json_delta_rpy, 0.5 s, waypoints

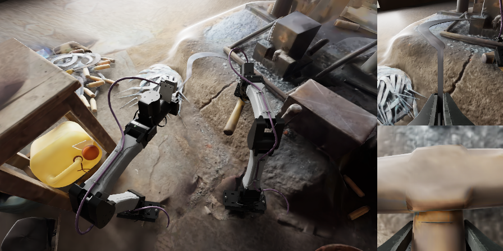R 499 -329 208, 47 -28 -84, -50 -87 1, 40. L 367 37 393, 84 -50 -20, -51 -86 0, 4. Camera -141 17 939, 54 -3 -84, -7 -100 -1

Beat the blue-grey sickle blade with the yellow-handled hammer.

{"right": {"position": {"x": 6.7, "y": -6.4, "z": 38.4}, "rotation": {"roll": -1.0, "pitch": -4.7, "yaw": -0.3}, "grip": 0.00}, "left": {"position": {"x": 0.0, "y": 0.2, "z": 0.3}, "rotation": {"roll": 0.2, "pitch": -0.1, "yaw": -0.7}, "grip": 0.00}}
